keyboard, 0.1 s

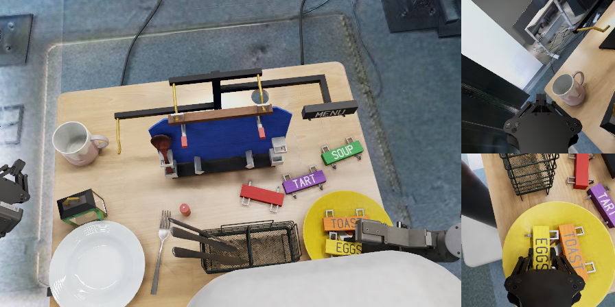R 265 869 107, -57 82 8, 12 -1 99, 30. L -417 709 253, 21 18 96, 66 70 -27, 0. Camera 912, 0 93 36, 100 0 0

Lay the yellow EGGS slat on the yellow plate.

R> d1 f1 z12
